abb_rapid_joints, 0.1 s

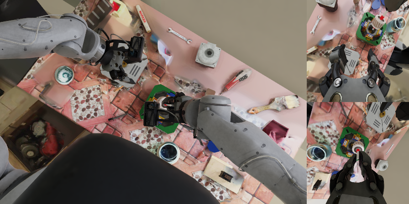R joints -4 -63 -20 -98 -49 -31 31, 337 37 149, -1 46 -89, 84 48 25, 7. L joints 30 -25 -2 -96 30 -30 -14, 366 192 138, 18 -67 -72, -90 -41 16, 61. Camera 198 8 1078, 13 8 -99, 54 -84 0
T_ROB_R: MoveAbsJ [-3.7,-63.1,-19.7,-98.3,-49.1,-30.9,30.6], vmax, fine, tool0;
T_ROB_R: g_MoveTo 6.7;
T_ROB_L: MoveAbsJ [30.5,-25.4,-1.8,-96.0,29.9,-29.5,-14.3], vmax, fine, tool0;
T_ROB_L: g_MoveTo 61.0;

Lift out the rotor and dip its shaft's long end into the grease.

T_ROB_R: MoveAbsJ [-7.5,-55.7,-18.3,-99.8,-57.6,-28.9,18.0], vmax, fine, tool0;
T_ROB_R: g_MoveTo 0.0;
T_ROB_L: MoveAbsJ [33.0,-26.4,-2.0,-91.5,36.7,-35.1,-1.0], vmax, fine, tool0;
T_ROB_L: g_MoveTo 61.8;
